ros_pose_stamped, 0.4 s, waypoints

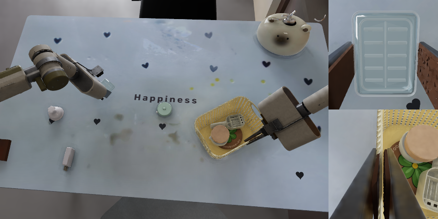R 427 -260 86, -26 59 -76, 86 51 11, 2. L 596 217 65, 21 -18 -96, -66 -75 0, 51. Camera 196 -57 849, 39 7 -92, 5 -100 -5
right_pose: {position: {x: 0.4266, y: -0.2602, z: 0.0856}, orientation: {x: -0.449, y: -0.824, z: -0.213, w: 0.272}}
right_gripper: {position: 0.0024}
left_pose: {position: {x: 0.5963, y: 0.2175, z: 0.0654}, orientation: {x: 0.927, y: -0.349, z: 0.130, w: 0.046}}
left_gripper: {position: 0.0512}

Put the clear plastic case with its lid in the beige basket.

right_pose: {position: {x: 0.4266, y: -0.2602, z: 0.0856}, orientation: {x: -0.451, y: -0.823, z: -0.210, w: 0.274}}
right_gripper: {position: 0.0000}
left_pose: {position: {x: 0.5896, y: 0.2010, z: 0.0865}, orientation: {x: 0.928, y: -0.348, z: 0.127, w: 0.047}}
left_gripper: {position: 0.0374}
